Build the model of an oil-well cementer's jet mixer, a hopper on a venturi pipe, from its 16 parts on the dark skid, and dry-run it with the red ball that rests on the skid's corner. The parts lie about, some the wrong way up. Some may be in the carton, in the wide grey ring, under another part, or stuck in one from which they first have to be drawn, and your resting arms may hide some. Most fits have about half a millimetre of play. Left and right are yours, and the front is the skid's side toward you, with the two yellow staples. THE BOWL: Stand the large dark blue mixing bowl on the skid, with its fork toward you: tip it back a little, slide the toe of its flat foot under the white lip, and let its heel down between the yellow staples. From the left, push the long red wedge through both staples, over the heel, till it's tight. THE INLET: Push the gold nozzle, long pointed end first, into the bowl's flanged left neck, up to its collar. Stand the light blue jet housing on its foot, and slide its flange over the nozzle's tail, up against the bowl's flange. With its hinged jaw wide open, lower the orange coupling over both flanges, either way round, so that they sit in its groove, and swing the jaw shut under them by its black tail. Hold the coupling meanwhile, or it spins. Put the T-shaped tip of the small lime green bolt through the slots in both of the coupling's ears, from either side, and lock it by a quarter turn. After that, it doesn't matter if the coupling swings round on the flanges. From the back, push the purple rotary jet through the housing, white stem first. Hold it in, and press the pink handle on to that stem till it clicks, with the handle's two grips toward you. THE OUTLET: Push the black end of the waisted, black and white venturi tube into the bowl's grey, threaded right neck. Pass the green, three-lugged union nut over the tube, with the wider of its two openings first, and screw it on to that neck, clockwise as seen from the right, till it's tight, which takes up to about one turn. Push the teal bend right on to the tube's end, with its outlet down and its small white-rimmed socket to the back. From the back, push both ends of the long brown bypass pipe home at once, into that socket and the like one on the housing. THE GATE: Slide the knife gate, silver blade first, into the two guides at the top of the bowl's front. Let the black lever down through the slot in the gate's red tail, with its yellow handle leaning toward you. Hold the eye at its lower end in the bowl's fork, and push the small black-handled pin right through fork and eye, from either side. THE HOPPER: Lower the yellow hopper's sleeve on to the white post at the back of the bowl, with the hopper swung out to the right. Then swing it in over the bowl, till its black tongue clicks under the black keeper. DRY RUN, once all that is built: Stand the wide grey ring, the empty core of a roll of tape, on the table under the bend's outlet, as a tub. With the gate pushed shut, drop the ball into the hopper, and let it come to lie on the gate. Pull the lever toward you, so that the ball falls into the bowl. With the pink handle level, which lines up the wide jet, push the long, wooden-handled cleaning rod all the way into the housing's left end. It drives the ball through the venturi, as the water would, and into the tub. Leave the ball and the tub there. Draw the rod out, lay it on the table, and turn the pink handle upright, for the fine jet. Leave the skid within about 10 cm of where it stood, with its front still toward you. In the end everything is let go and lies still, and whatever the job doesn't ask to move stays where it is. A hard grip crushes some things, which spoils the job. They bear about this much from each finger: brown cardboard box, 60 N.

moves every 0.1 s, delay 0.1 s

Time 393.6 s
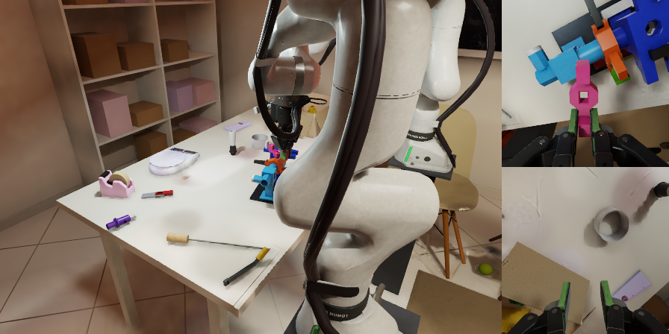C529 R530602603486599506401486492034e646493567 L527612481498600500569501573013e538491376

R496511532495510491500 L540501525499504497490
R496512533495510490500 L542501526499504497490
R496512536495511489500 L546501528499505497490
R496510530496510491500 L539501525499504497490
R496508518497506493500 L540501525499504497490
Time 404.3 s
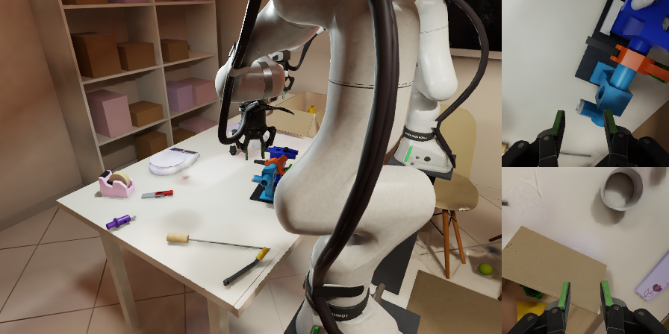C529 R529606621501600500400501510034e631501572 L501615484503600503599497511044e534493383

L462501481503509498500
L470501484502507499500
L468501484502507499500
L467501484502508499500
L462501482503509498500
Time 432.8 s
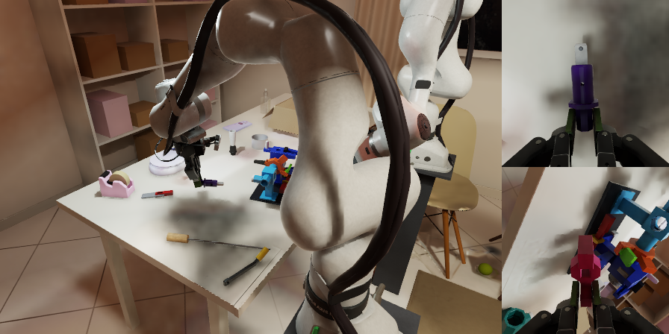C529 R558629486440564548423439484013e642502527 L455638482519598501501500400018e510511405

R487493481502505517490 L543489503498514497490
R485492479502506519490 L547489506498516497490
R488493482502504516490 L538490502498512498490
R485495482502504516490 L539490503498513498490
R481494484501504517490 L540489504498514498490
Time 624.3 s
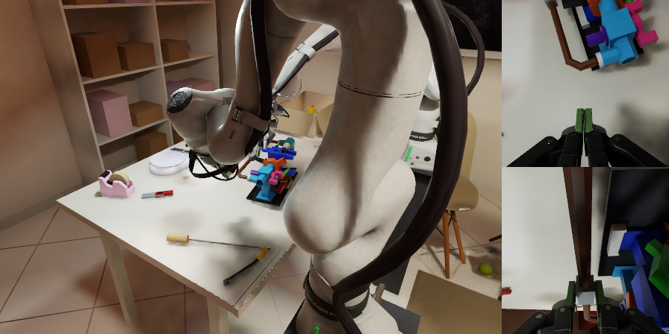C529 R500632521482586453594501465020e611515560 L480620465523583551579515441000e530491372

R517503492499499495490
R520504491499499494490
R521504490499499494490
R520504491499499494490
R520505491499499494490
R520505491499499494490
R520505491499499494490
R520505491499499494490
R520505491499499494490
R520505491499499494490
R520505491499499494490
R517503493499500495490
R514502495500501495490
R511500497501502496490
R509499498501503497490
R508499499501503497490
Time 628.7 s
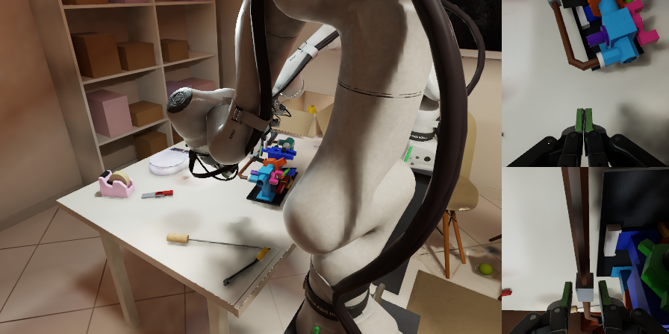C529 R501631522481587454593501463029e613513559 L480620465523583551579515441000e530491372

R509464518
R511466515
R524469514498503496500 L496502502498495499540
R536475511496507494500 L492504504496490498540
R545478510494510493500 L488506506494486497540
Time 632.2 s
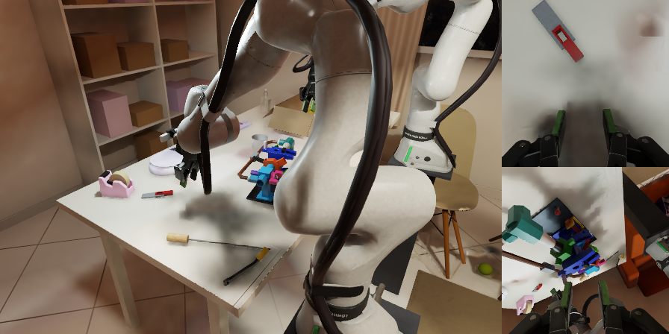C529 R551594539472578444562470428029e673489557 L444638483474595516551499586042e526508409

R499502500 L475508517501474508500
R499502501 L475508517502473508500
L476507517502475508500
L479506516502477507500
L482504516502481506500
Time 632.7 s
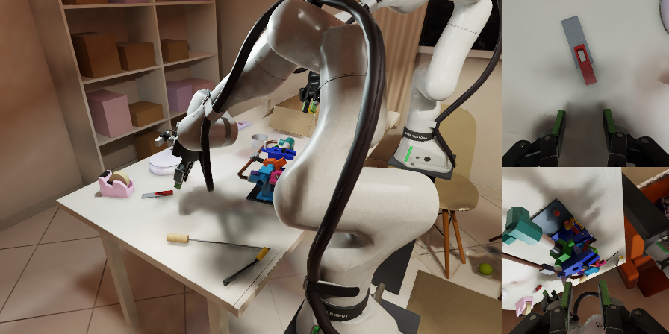C529 R551594538472578443562469428029e673489557 L436642486464593507520500598042e532517420

L487501513502487505500
L489500512502489505500
L490499510502489504500
L490499510502488504500
L490499510502488504500
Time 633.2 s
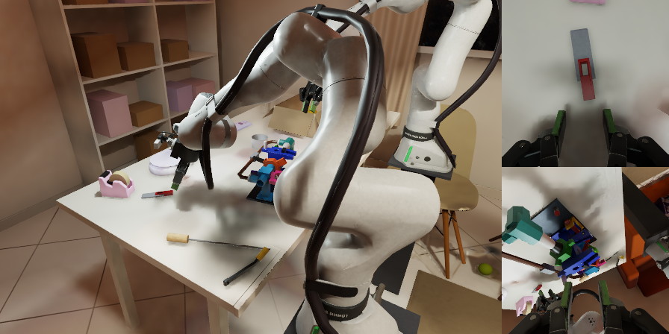C529 R551594538472578443562469428029e673489557 L431644489458591502501498600042e536526427

L491499511501488504500
L493498509501492504500
L496497509501495503500
L498496507501497502500
L499495506
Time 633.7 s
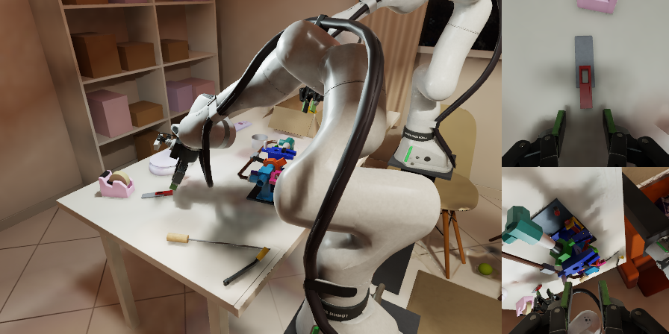C529 R551594538472578443562469428029e672489557 L429645490456590499491497600042e537530430

L499495505
L499495505
L500496505
L500498503
hold
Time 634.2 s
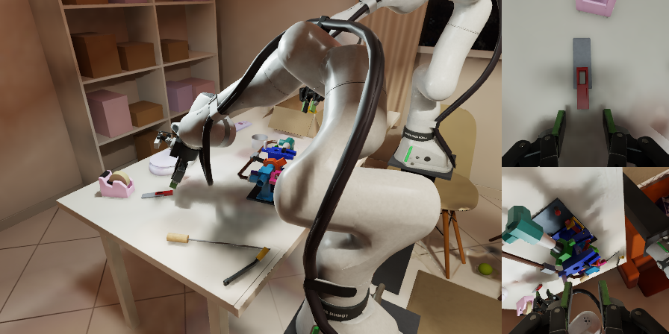C529 R551594539472578444562470428029e672489557 L429644492455589499490496599042e538531430

hold
hold
hold
hold
hold
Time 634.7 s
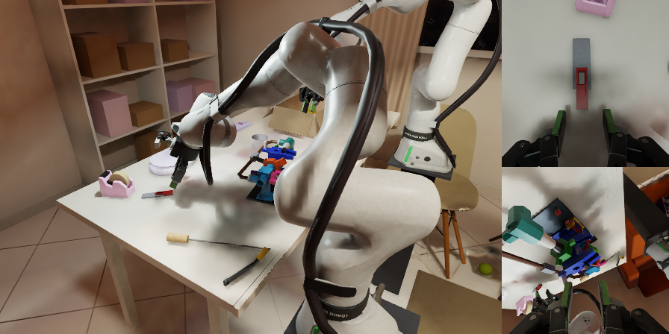C529 R551594539472578444562470428029e672489557 L428644492454589498489497599042e538532430

hold
L496508498499501499500
L492516496
L488523496
L486529498
L487526502
L488522505500503499500
L491513506501504500500
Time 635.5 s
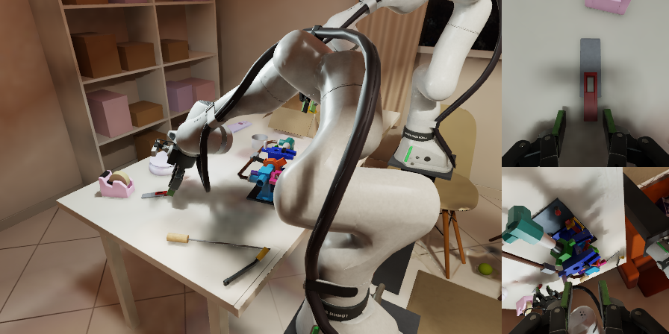C529 R551594539472578444562470428029e672489557 L426651489455589496487499599042e536535432

L494507507501504500500
L496503506501504500500
L498502506501504499500
L498502505501504499460
L498502504501503499460
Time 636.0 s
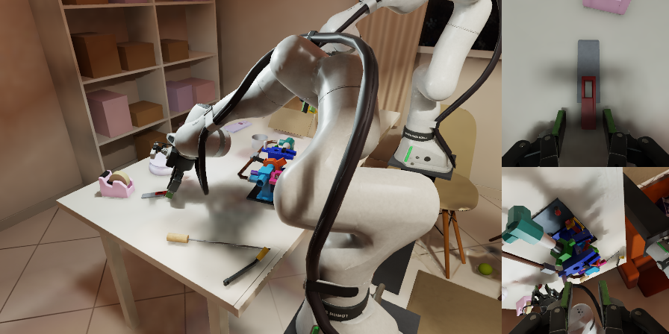C529 R551594539472578444562470428029e672489557 L424654490455589495488499599041e534538433

L498502503501503499461
L499501502501502500471
L500500502501501500481
L502500501501500500482
L502500500500500500482
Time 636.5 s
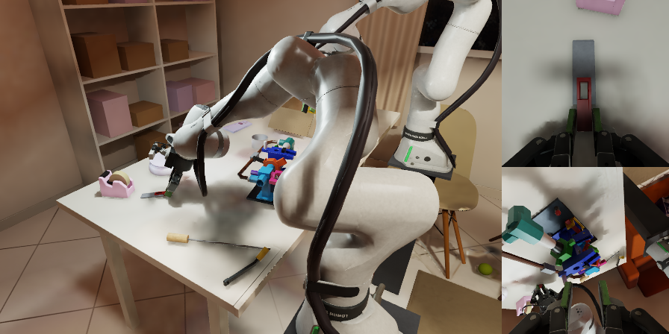C529 R551594539472578444562470428029e672489557 L423654490455589497490498599017e532538433

L502500500500500499482
L502500499
L502500499
L502500499
L502500499
L502496499
L502492499
L502481499
L501470499
L501472497
L501478495
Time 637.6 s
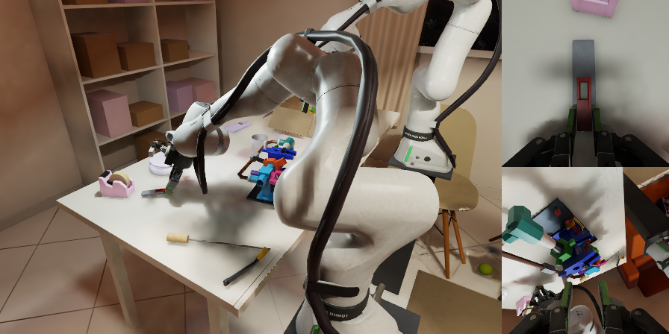C529 R551594539472578444562470428029e672489557 L423651492456590499491497600017e532536433

L502486493
L503493491
L502495491497499501490
L502495491497500501490
L501495492
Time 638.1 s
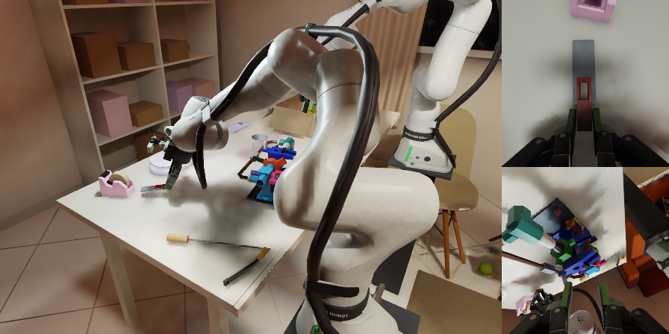C529 R551594539472578444562470428029e672489557 L423648492457590499491496599017e533534431

L501495494
L500497496
L500498498
hold
hold
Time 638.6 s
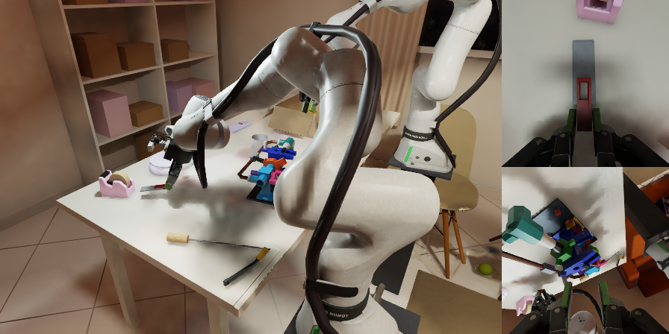C529 R551594539472578444562470428029e672489557 L424647490456590497491498600017e534533431

hold
hold
hold
hold
R494502511 L504486501
R488504523 L508472501
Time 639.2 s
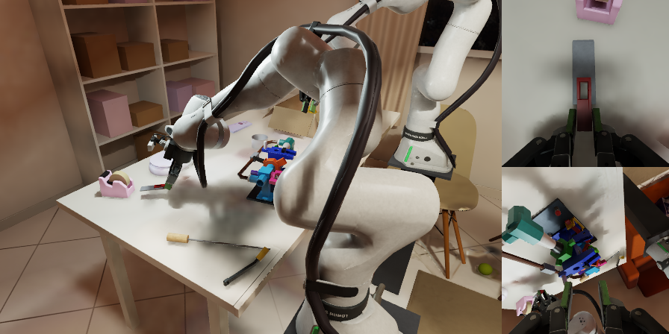C529 R551594539472578444562470428029e672489557 L424646490456590497491499600017e535532431

R481506533500499501500 L512459501
R480505529 L513463500501500500490
R478506531 L515462499
R477506531499497500500 L516461498501501500490
R475506534499496500500 L517457498
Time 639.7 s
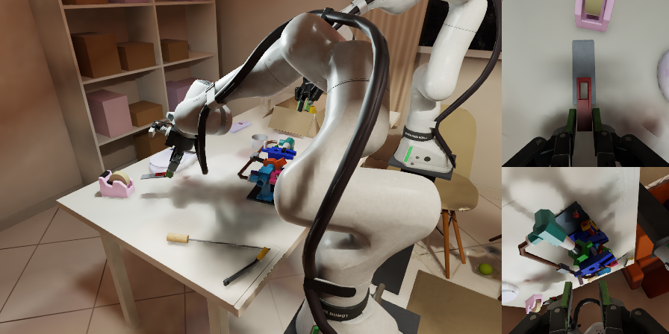C529 R547597548471578445562472427029e668489559 L426635491456590498492498600017e538527428

R479503527498497500500 L514465499
R478503528498497500500 L518465500
R478503529498496500500 L521465500501501500490
R477504533498496500500 L525461500
R481502526497497500500 L522468501
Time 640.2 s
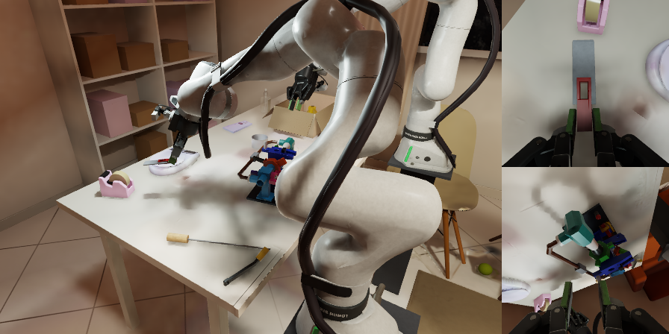C529 R540600561470579446564475427029e657490563 L431620490456590498494499600017e544518421

R479503528497497500500 L529473502501501500490
R478504529497496500500 L536478502502502500490
R476504534498496500500 L543479502502503501490
R480503527497496500500 L536484503
R480503528497497500500 L538489503502502501490
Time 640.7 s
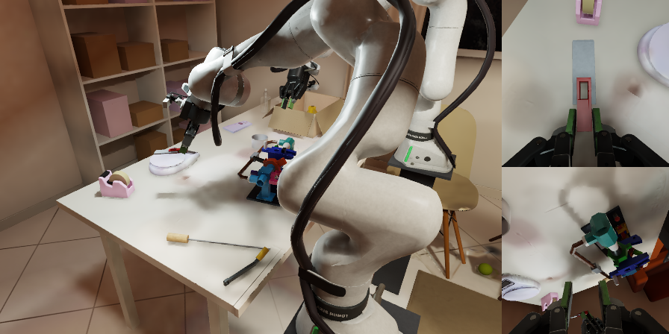C529 R533602573471579446565475428029e649493568 L443611490456590500498500600017e551512414

R479503529497496500500 L540492503502502501490
R477503533498496501500 L544493503502502501490
R480502527498497500500 L537493504503502501490e516489480
R479503528498497500500 L538493505503502501490e515489480
R478503529497496500500 L539493506503502501490
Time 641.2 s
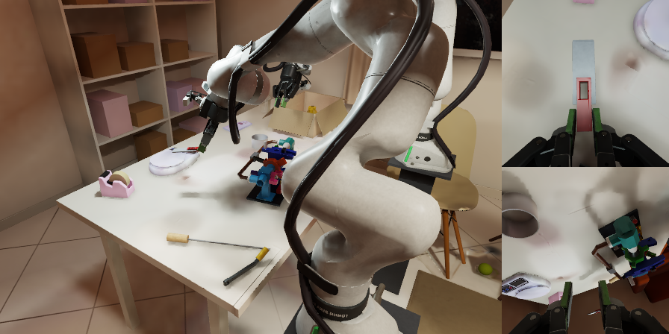C529 R527604583471579446567477429029e641496572 L456610490456590501502501600017e559508408

R476504533497496501500 L544492507504503502490
R480503528497496501500 L535492507504502502490
R486501518497497500500 L537492508504502502490
R492499507497497500500 L538492508504503502490
R495496500497498500500 L542491508505503502490
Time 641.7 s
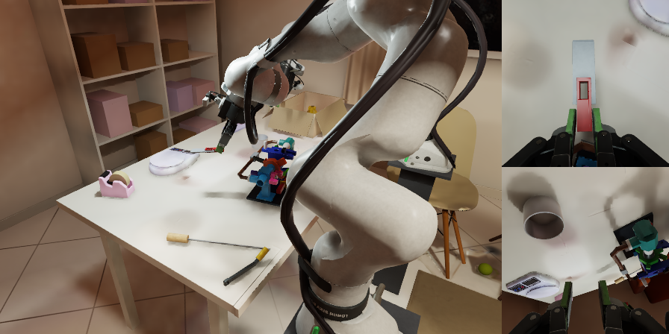C529 R521607594471579446568477430029e633501577 L473611490456590502507501600017e566506401

R497494498498498500500 L534490509505502502490
R498493498498498500500 L536490509505502502490
R498494498498498500500 L537490510505503502490
R499495498 L542489510505503502490
R499498499 L534489510505502502490
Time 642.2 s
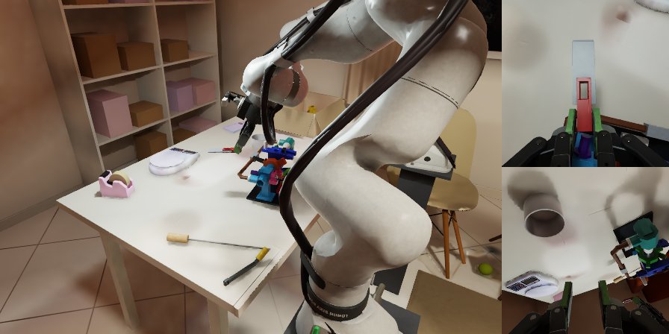C529 R520606594471578445569477431029e632501578 L488611490456590504512501599017e572504395

L536489510504502502490
L537489510504503502490
L542488510504503503490
L534488510504502503490
L536488510504502503490
